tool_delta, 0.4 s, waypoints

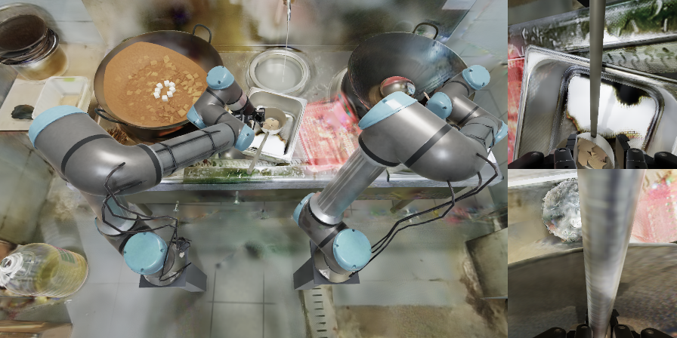R 656 923 728, -10 96 27, -98 -14 15, 15. L 13 909 668, 37 92 11, -93 36 8, 42. Camera 1086, 1 89 46, 100 -1 0

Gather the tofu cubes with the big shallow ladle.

R501499504500500499485 L500499506500500500499
